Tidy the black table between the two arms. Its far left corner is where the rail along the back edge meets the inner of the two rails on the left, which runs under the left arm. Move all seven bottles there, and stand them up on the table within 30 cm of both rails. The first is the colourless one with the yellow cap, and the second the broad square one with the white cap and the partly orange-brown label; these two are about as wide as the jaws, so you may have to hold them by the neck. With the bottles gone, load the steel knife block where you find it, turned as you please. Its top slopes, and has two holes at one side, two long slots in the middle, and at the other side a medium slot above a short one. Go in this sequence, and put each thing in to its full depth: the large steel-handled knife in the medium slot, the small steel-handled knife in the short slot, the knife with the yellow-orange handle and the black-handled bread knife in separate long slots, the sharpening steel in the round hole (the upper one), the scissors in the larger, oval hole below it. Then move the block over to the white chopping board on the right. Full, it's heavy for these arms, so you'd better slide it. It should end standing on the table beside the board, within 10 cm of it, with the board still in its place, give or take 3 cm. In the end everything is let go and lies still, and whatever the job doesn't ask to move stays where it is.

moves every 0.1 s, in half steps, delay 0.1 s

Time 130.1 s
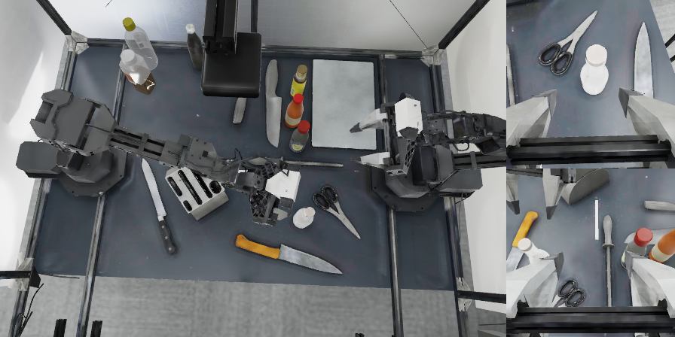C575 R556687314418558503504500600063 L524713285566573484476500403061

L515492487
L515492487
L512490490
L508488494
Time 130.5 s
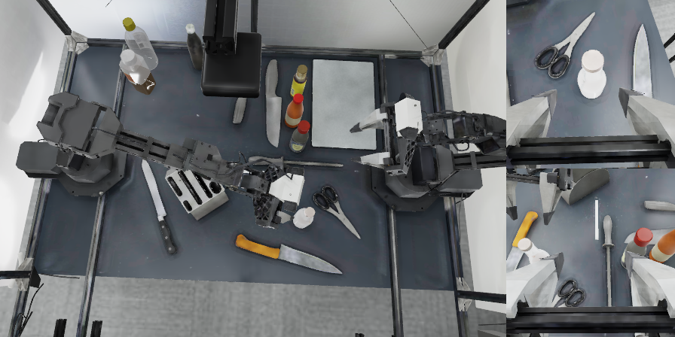C575 R556687314418558503504500600063 L526715284566573483475500403061

L507484495
L506484497
L507482495
L504486496
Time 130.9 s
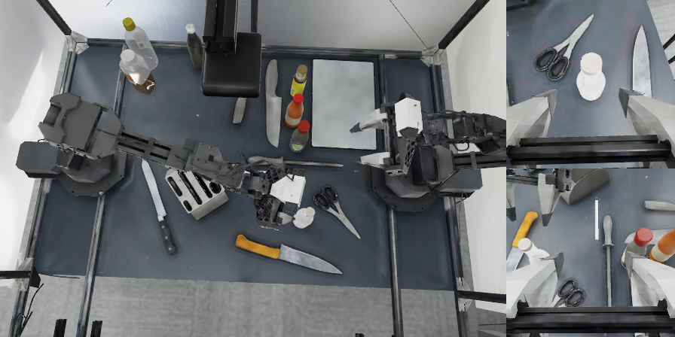C575 R556687314418558503504500600063 L527714283566573483475500403061

L501492499
hold
hold
L500496500
L500496500
L500496500
L500496500
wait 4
L517516494500502500500
L531528487
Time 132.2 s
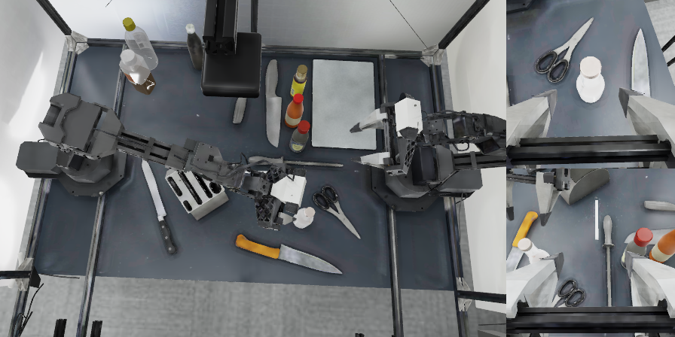C575 R556687314418558503504500600063 L527713283567572483475500403061

L529530489
L525534488
L526534489
L525536490
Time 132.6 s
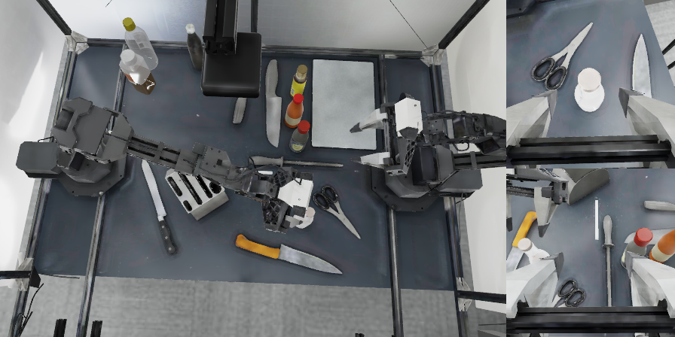C575 R556687314418558503504500600063 L532717281568572482475500403061

L518528492
L517522494
L514522497
L514520497
